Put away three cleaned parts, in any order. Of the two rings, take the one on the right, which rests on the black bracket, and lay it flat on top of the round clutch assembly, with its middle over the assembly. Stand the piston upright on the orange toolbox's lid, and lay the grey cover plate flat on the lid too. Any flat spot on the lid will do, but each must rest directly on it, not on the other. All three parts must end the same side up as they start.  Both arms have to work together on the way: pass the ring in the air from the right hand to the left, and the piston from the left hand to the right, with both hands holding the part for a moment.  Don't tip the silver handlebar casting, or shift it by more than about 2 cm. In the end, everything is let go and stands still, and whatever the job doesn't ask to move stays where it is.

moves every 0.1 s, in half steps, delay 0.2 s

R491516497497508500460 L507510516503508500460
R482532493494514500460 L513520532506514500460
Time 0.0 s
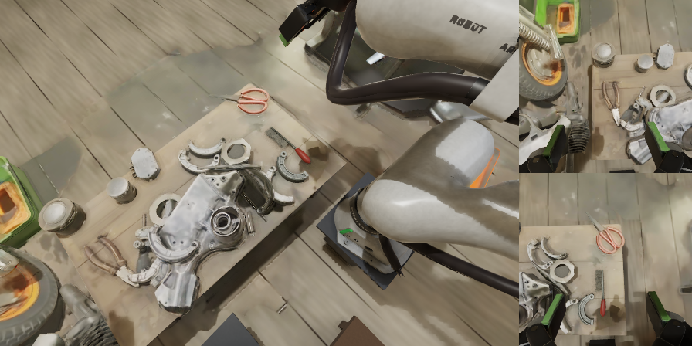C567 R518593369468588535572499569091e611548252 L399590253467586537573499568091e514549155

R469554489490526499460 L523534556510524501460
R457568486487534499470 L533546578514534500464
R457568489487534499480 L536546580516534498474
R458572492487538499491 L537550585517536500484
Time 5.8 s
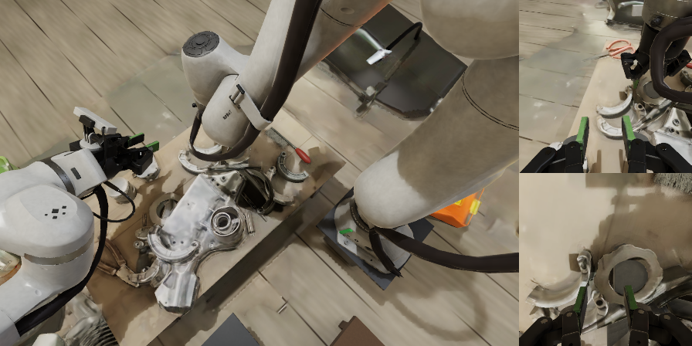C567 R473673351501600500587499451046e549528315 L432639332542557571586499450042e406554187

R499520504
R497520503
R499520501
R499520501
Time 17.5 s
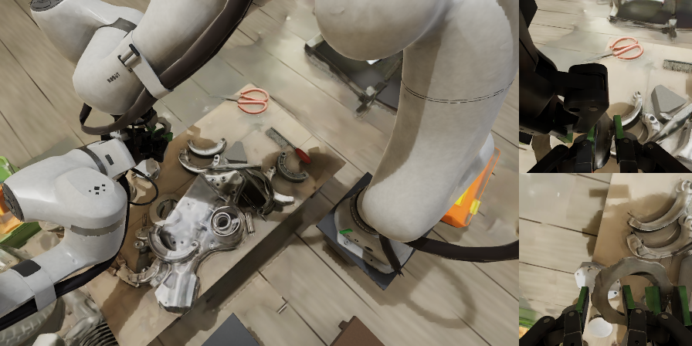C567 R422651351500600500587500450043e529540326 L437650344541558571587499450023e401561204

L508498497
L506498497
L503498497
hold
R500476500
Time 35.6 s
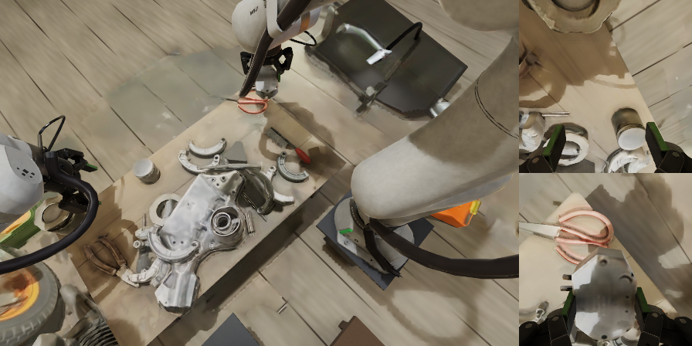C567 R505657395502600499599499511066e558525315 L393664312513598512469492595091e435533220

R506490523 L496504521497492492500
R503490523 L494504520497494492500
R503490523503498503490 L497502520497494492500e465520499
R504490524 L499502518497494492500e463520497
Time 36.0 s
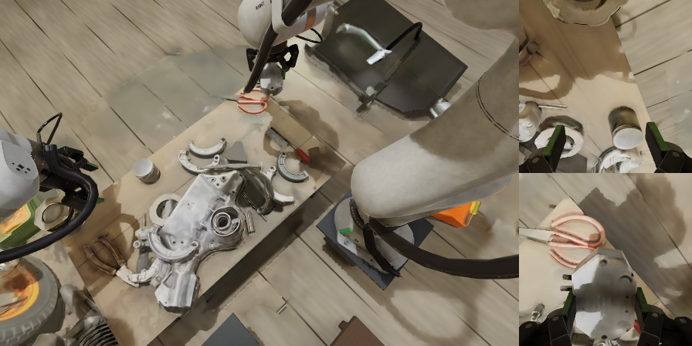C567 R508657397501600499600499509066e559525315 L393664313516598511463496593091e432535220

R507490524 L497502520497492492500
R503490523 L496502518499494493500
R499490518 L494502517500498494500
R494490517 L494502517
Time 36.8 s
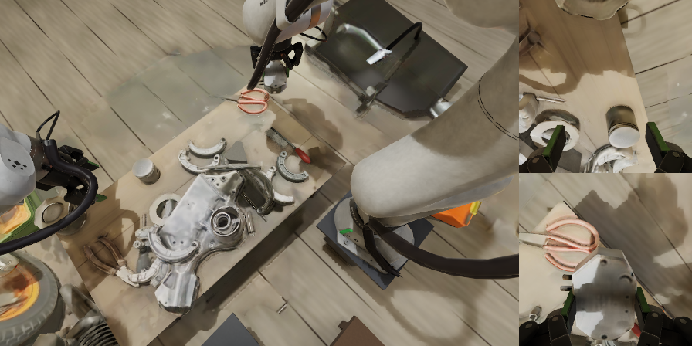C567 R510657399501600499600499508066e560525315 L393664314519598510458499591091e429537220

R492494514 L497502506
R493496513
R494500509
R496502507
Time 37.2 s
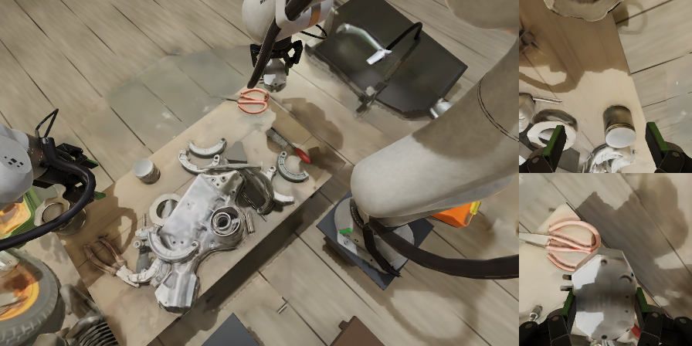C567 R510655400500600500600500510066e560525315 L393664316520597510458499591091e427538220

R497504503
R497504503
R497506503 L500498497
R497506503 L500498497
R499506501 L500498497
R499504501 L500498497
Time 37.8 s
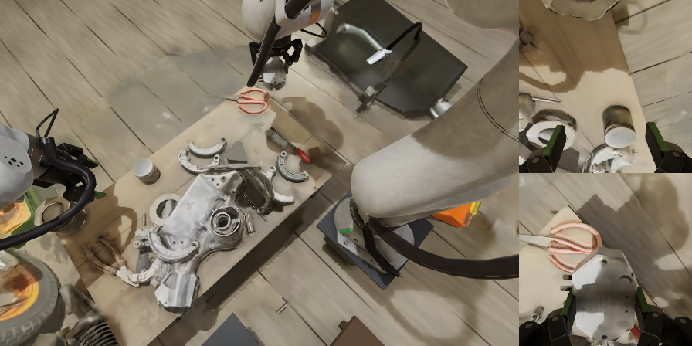C567 R510655400500600500600500510066e560525315 L393664316520597510458499591091e427538220

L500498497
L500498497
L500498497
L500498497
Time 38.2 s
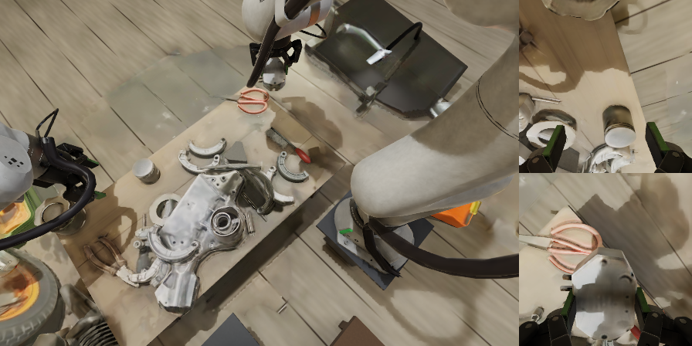C567 R510656401500600500600500510066e560525315 L393664316520597510458499591091e427538220

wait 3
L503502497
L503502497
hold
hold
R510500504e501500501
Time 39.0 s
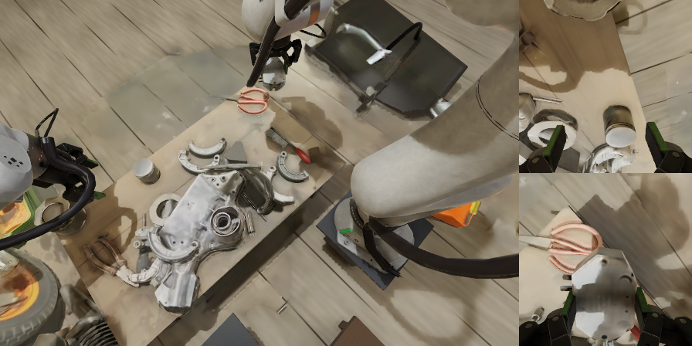C567 R509656401500600500600500510066e560525316 L393664316520597510459500591091e427538220

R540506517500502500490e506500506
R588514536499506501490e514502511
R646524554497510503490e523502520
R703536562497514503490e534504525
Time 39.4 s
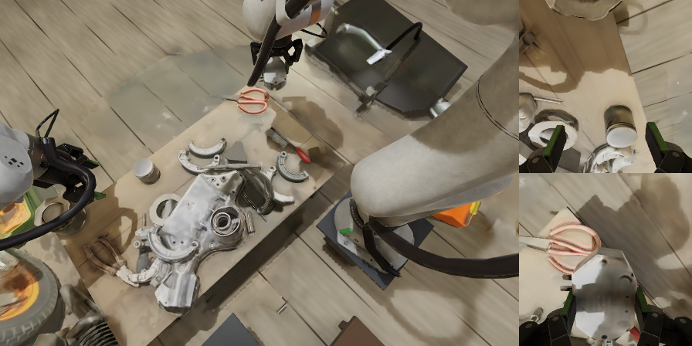C567 R513656402500600500600500509066e561525316 L393664315520598510459500591091e428537220

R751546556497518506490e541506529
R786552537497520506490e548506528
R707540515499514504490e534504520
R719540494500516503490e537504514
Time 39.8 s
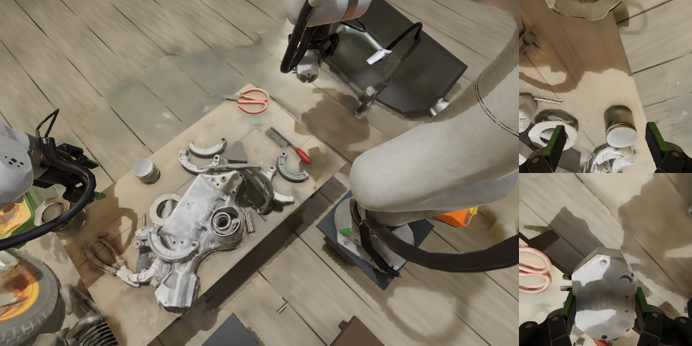C567 R548661413498600498600502500066e566526320 L393664315520598510459500591091e428537220

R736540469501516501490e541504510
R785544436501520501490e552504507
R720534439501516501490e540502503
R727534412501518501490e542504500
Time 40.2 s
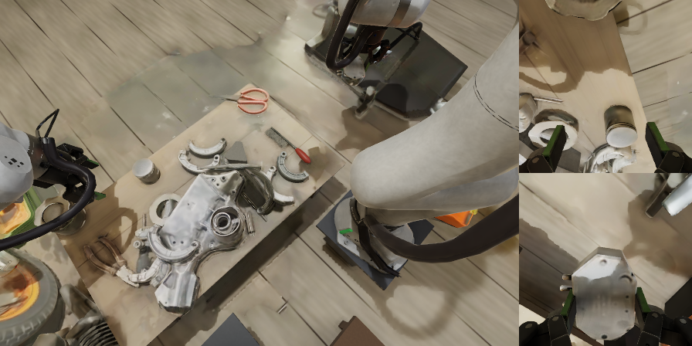C567 R586666412497600499600503491066e573527322 L393664315520598510459500591091e428537220

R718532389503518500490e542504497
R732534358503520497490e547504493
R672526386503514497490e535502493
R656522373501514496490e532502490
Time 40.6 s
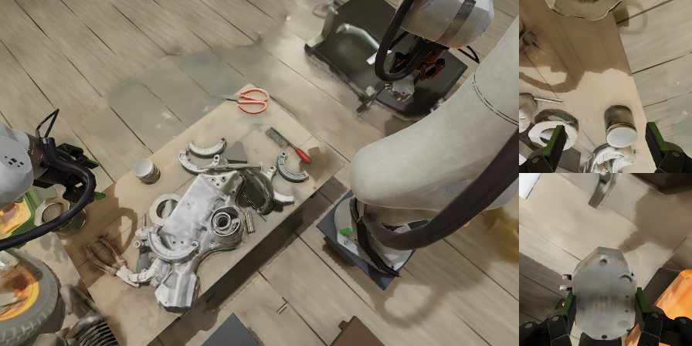C567 R624671397497600499598503480066e580527323 L393664315520598510459500591091e428537220

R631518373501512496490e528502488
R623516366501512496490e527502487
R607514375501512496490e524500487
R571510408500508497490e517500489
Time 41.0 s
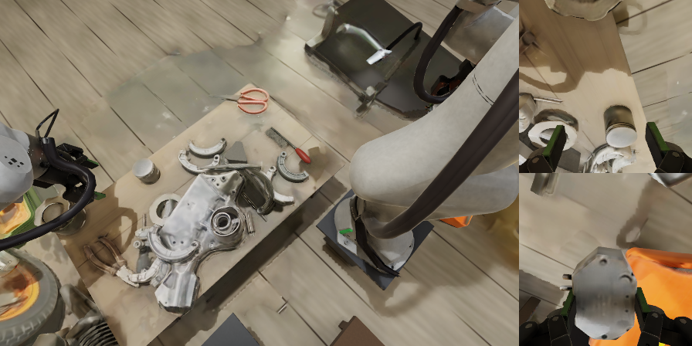C567 R648673377499600500596501473066e585528321 L393664316520598510459499591091e428537220

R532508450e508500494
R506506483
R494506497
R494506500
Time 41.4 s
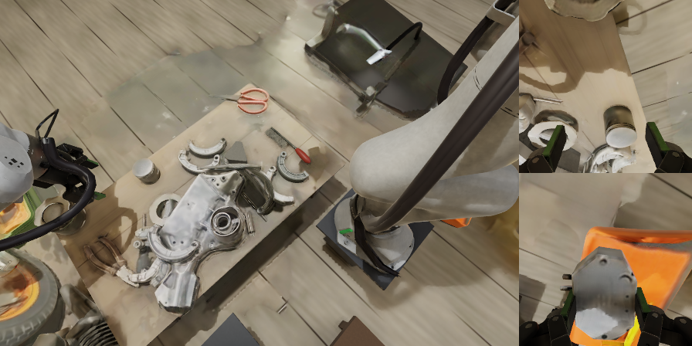C567 R658674365500600499595500469066e588528320 L393664315520598510459499591091e428537220

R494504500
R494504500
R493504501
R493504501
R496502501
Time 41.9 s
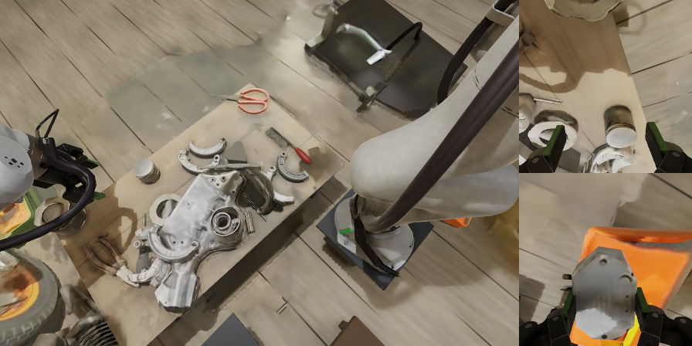C567 R658674365500600499595500469066e588528320 L393664315520598510459499591091e428537220

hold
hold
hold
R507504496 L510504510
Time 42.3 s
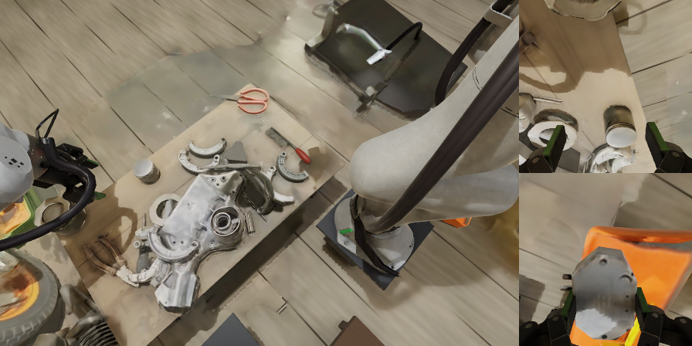C567 R657674365500600500595500469066e588528321 L393664316520597510459499591091e428537220

R515512490 L521508521
R530524481 L543516539
R544536473 L560524556
R544532476 L553524549e473524519
R552536476 L554528553e466532520
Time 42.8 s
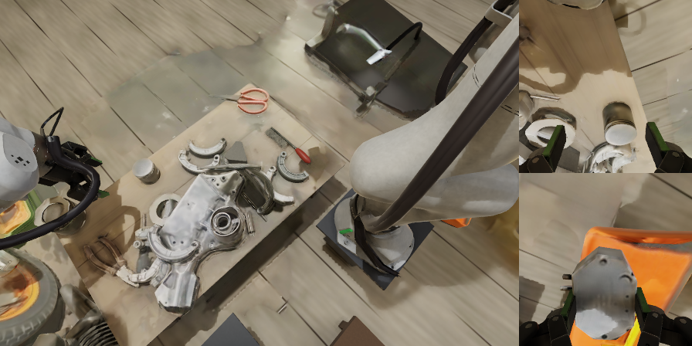C567 R659677364500600501595501469066e589529322 L397665319520597510460499592091e428538222

R555538478 L551532556
R548530485 L537526548
R552534481 L536536546
R552536481 L530540544e453546519
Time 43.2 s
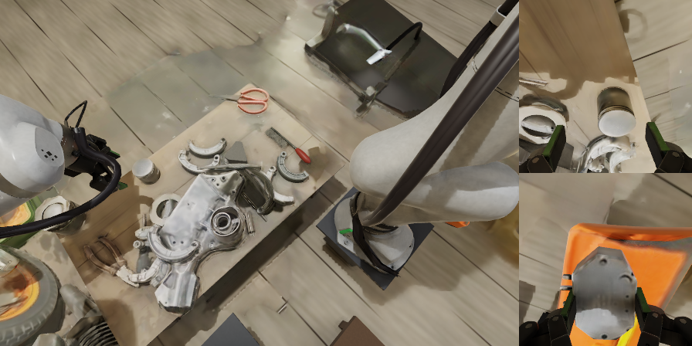C567 R664681360500600501595500469066e592532327 L406668325520597510460499592091e426540224

R545530486 L520536537e452544515
R540536488 L516538532
R531536494 L509536528
R525536497 L504534524
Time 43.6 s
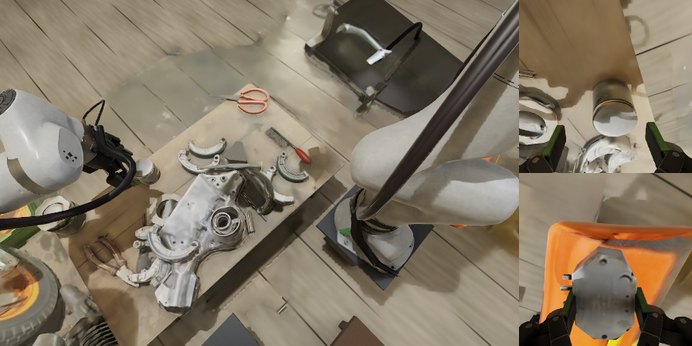C567 R670686357500600500595500469066e596535331 L411673328520598509460500592091e423544227

R521532498 L502528521e458540503
R518528501 L499522521e460538500
R516524501 L497516520
R514524503 L497514520
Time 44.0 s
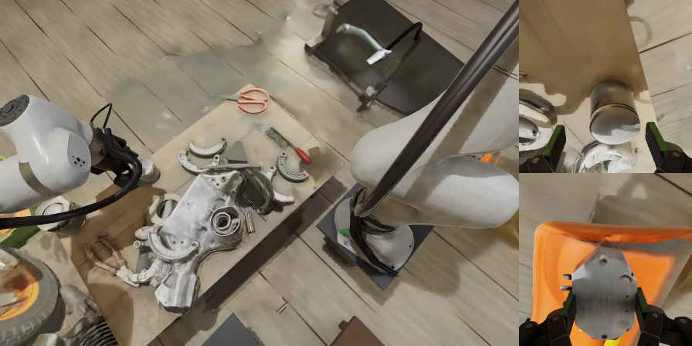C567 R671690356500600500595500469066e599538334 L412677329520598509460500592091e420547228

R511522503 L494510517
R511520503 L493506516
R511518503 L493504516e467528490
R511514503 L492502514e470526490
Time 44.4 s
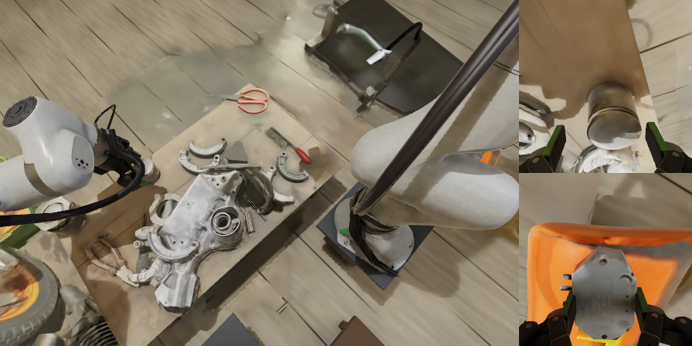C567 R671693356500600500595500469066e600540336 L413679330520597509460500592091e417549228

R511510503 L494502511
R511506503 L497504506
R511506503
R511506503
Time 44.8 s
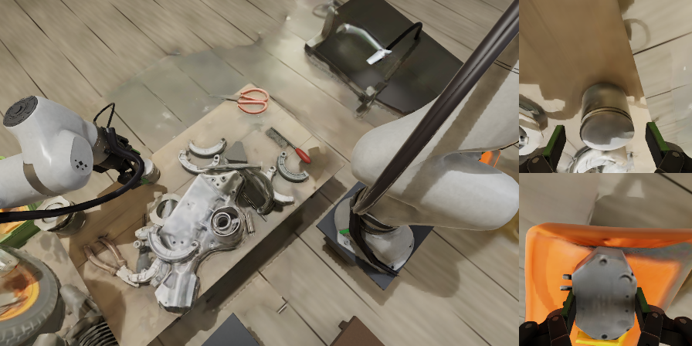C567 R672694356500600500595500469066e601540337 L412679332520597511458498591091e415551227

R510506501 L503498494
R507506499 L501496496
R504506499 L500496494
R500506497 L499498496
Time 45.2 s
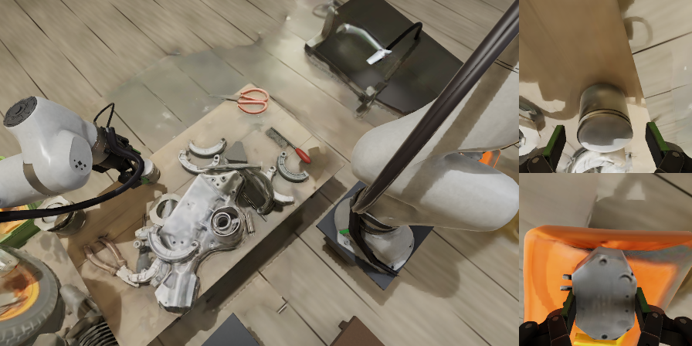C567 R673694357500600500595500469066e602541336 L412680332521597510458499591091e413552227

R500508497 L497498494
R500506497 L499498496
R500506497 L499498496
R500506497 L499498496
R500506497 L499498496
R500506497 L499498496
R500506497 L499498496
R500506497 L499500496
R500506497 L501500496
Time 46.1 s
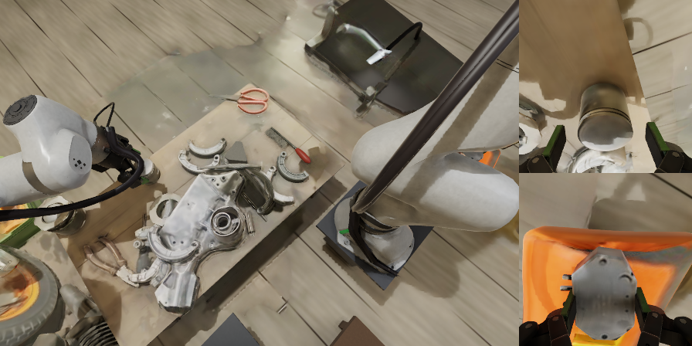C567 R673694357500600500595500469066e602541336 L412679332520597510459499591091e414552227

R500506497 L501502496
R500506497 L501502496
R499506499
R499506499
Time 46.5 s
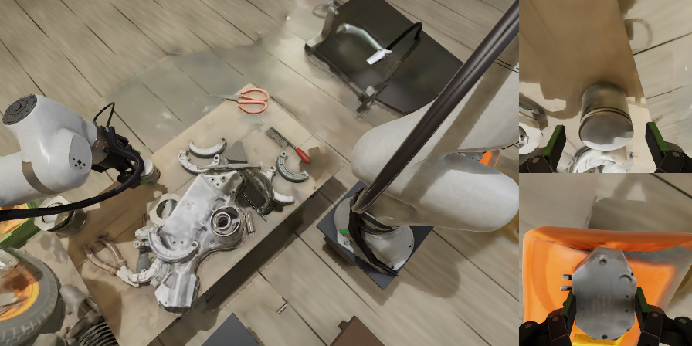C567 R673694357500600500595500469066e602541336 L412679331520598510459499591091e414552227

R500506497
R500506497
R500506497
R500506497
R500506497 L501500504
R500506497 L501500507
R500506497499500501525 L501500507500500500460
R500506497499500501525 L501500507500500500460
R500506497499500501525 L501500507500500500460
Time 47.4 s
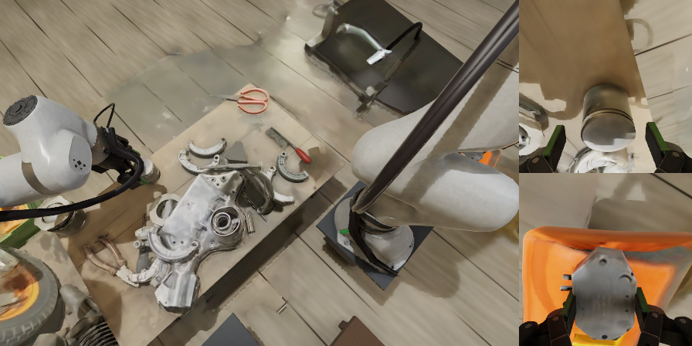C567 R673694357500600500595500469066e602541337 L412679331520598509459500591089e414552227

R497506497500500500517 L501500507500500500460
R494500500501500501507 L501500507500500500460
R493496501 L503502506500500500460
R496492501 L503502506500500500460
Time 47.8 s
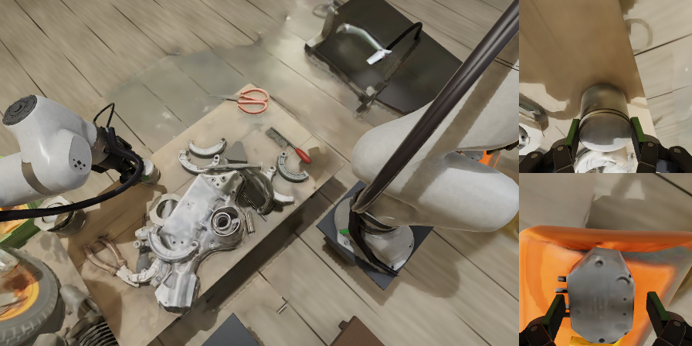C567 R673695356500600499595500469091e603542338 L412679331520598509459500591061e414552227

R496492501 L503502506501500499460
R496492501 L503500506
R496492501 L501500504
R496492501 L501500504
R496494501 L500500506
R494496500 L500500506
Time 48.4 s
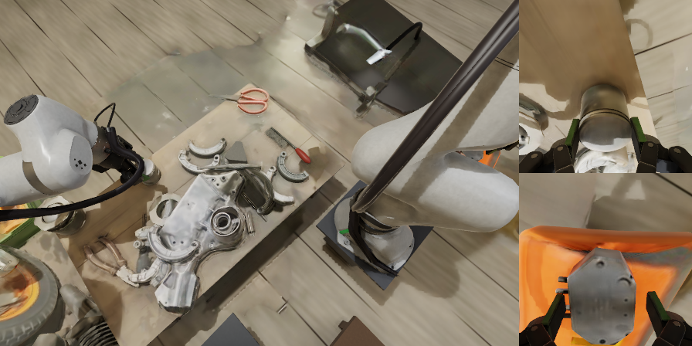C567 R674695356500600500595500469091e603542337 L412679331520598509459500591061e414552227

R493498499 L500500506
R493480496 L500486506
R493460496 L501470504
R490424501500496500500 L500438503
